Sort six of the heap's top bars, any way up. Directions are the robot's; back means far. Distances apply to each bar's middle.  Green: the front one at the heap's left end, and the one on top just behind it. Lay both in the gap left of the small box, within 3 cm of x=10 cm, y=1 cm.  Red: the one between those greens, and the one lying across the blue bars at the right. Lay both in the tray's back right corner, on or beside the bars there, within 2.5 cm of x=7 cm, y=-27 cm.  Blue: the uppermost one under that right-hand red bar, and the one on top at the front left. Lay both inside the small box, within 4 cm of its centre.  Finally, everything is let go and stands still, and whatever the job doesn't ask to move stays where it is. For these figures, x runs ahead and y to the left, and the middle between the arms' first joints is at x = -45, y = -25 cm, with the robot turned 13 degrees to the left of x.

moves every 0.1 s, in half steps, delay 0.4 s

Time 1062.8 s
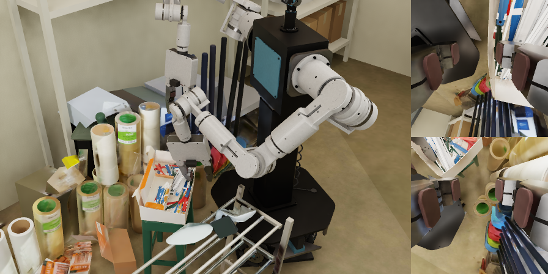C535 R472779697491599490429500570071e469655786 L497828645518593531403512520079e542749565

hold
hold
L498500499
L496500501
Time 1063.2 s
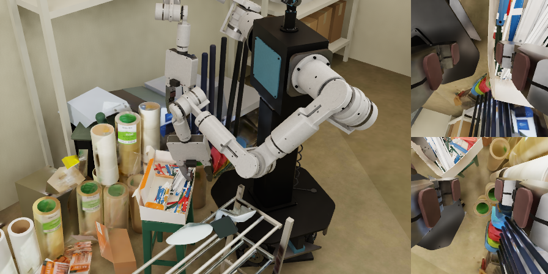C535 R472779697491599490429500570070e469655786 L497828645518593531403512520079e542749565

L496500501
L496500501
L496500501
hold
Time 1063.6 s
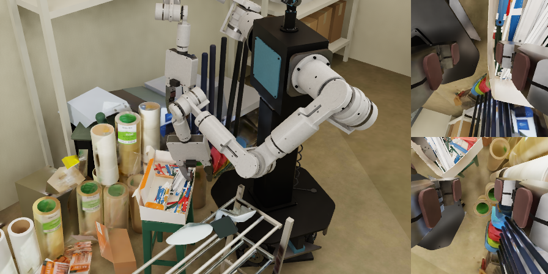C535 R472779697491599490429500570070e469655786 L497828645518593531403512520079e541749565

hold
hold
hold
hold
